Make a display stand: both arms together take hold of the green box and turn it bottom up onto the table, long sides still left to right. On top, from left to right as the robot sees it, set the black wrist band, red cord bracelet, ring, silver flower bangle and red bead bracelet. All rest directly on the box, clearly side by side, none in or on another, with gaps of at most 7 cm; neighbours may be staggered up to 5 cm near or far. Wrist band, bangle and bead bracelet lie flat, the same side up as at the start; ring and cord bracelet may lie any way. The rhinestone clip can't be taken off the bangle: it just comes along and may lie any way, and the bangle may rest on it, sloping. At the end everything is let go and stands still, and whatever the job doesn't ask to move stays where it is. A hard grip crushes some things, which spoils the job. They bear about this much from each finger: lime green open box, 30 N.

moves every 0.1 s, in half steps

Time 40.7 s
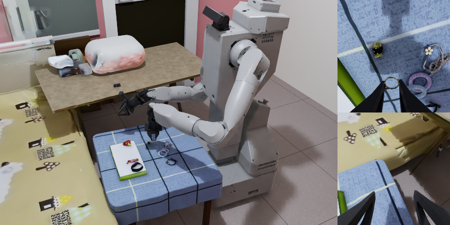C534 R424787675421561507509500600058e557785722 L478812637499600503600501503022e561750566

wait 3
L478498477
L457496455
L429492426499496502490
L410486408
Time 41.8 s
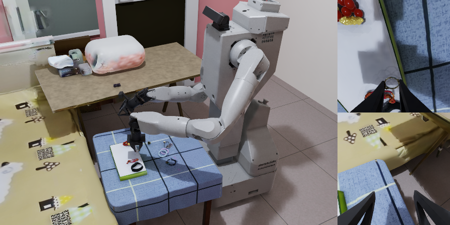C534 R424787675421561507509500600058e557785722 L454811608500600503600500507022e554744566

L448530462
L469542480
L492538497
L501524509
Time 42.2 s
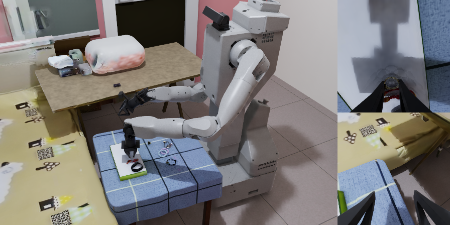C534 R424787675421561507509500600058e557785722 L448817603500600503600500507022e550744570

L502510507502500501514
L496502505501500503509
L497500503500500500506
hold
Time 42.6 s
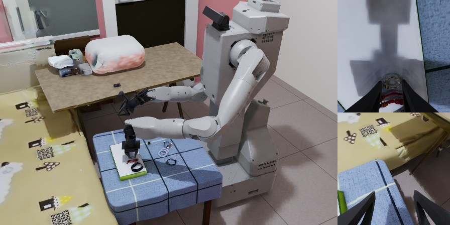C534 R424787675421561507509500600058e557785722 L448818604500600503600500507030e550744570

L497498503
L497498503
L499496502
L499494502
L497468501
L498444499
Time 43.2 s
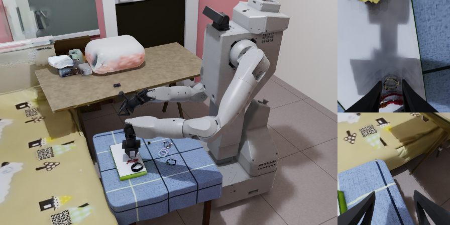C534 R424787675421561507509500600058e557785722 L449817605500600503600500507030e550744570

L523442519501502503500
L543448528501504504500
L575482546500508500500
L592510559501508498500
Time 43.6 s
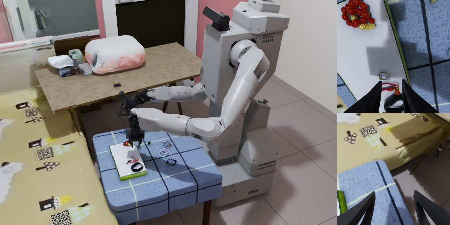C534 R424787675421561507509500600058e557785722 L453805611497600504600503504030e554742564

L607530568499510496495
L610532572501510496495
L601522568501510498500
L595516568500508500500
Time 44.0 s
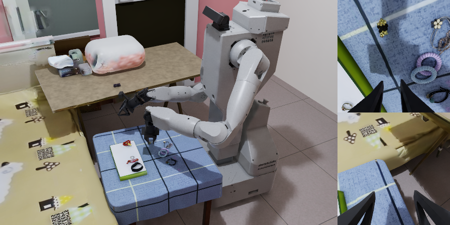C534 R424787675421561507509500600058e557785722 L477811628500600505600500497025e564748562

L589520560500508500500
L588526562501508498500
L567530545
L552538534500504500500
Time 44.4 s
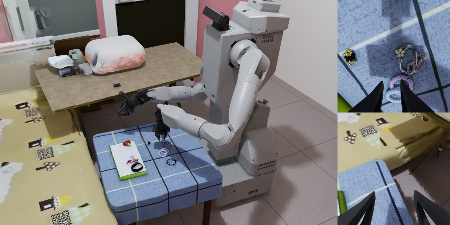C534 R424787675421561507509500600058e557785722 L490814638501600505600500492025e569751561

L529528519
L516518510
L505506504
hold
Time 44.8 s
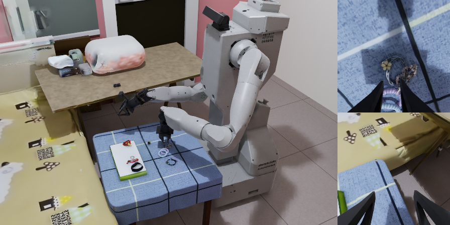C534 R424787675421561507509500600058e557785722 L496820641502600505600499491025e572754563

L497498497
L497500497
L497498497
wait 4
L493518502500500500495
L489536502500500500495
L493542502
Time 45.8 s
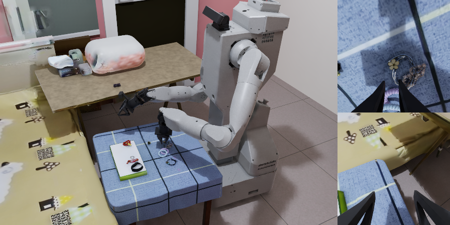C534 R424787675421561507509500600058e557785722 L493822640500600505600501493020e572754563

L502538507
L508526507501500498480e514520516
L507512505501500498480e511514510
L507506505501500498493
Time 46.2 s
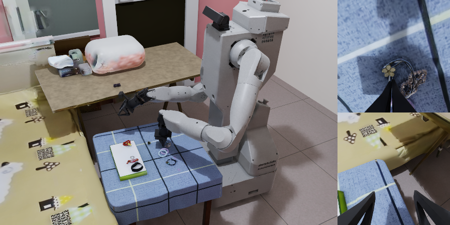C534 R424787675421561507509500600058e557785722 L492826640498600505600502493002e573757566

L508506503
L509506503
L508506503
L506490502
L502472501
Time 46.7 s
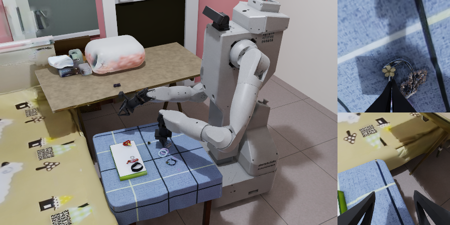C534 R424787675421561507509500600058e557785722 L494826641500600505600500492002e572756565

L489442494
L476416491
L469428485
L471450485e491486490
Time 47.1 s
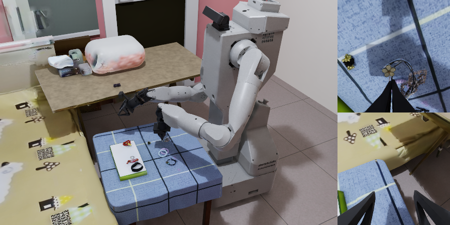C534 R424787675421561507509500600058e557785722 L490813640500600505600501492002e569753563

L491482495
L504500501
L511508504
L506502502
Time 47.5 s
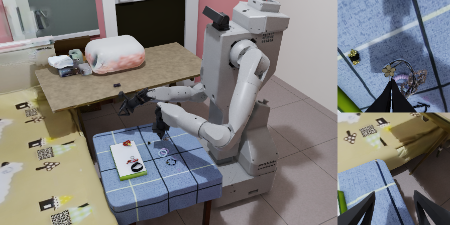C534 R424787675421561507509500600058e557785722 L490812639500600505600501492002e569752563

hold
hold
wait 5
L471498485
L442496473
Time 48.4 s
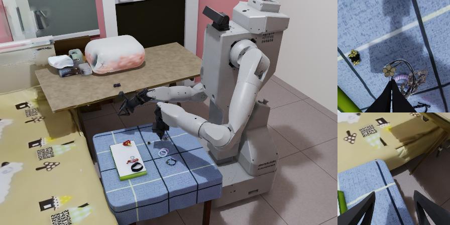C534 R424787675421561507509500600058e557785722 L488813638500600505600500492002e568752563

L406496455
L382488449
L370482447
L372484448
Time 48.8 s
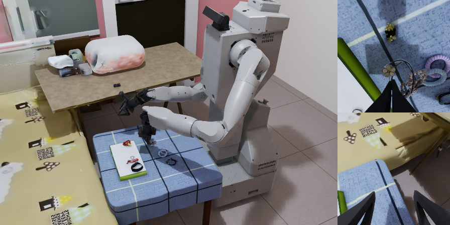C534 R424787675421561507509500600058e557785722 L470812629501600505600500492002e560749566

L376488449
L380490450
L390502458
L400512466e434472548
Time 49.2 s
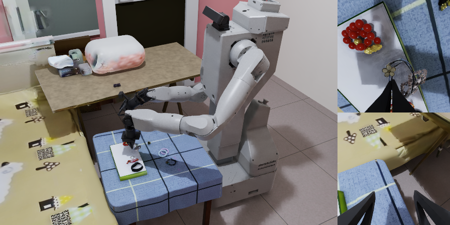C534 R424787675421561507509500600058e557785722 L445812616500600505600500493002e546744575

L436530483e453484543
L465540492
L483528500
L499526504
